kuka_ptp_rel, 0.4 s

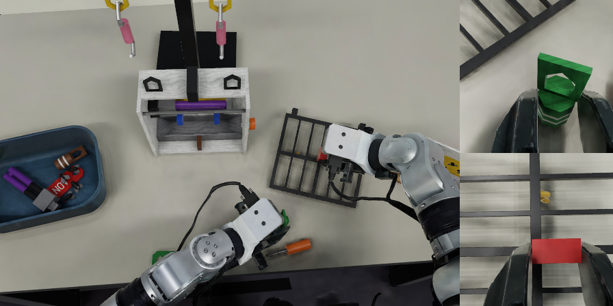R joints -43 -55 35 26 15 7 54, 351 -182 46, 38 51 -77, 92 -30 25, 24. L joints -26 17 -47 -14 -21 43 -7, 239 -94 24, 38 -77 -52, -90 -44 1, 21. Camera 64 3 709, 41 -2 -91, -6 -100 0

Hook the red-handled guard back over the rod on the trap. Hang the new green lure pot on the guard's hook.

R: PTP_REL {A1 -0.56, A2 -2.26, A3 -0.98, A4 -4.12, A5 1.32, A6 3.86, A7 0.79}
R: GRIP(0.0)
L: PTP_REL {A1 -1.33, A2 -0.62, A3 2.27, A4 -4.67, A5 -1.83, A6 6.75, A7 0.58}
L: GRIP(0.0)
